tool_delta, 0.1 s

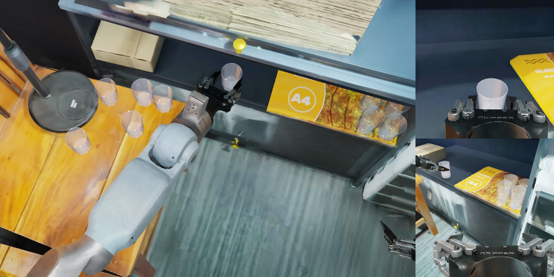R 407 1068 206, -26 60 76, 94 -2 34, 104. L 58 1152 559, 43 47 77, 87 0 -48, 48. Camera 1196, 0 95 33, 100 0 0

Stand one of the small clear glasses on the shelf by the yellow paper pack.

L501500502500500500482
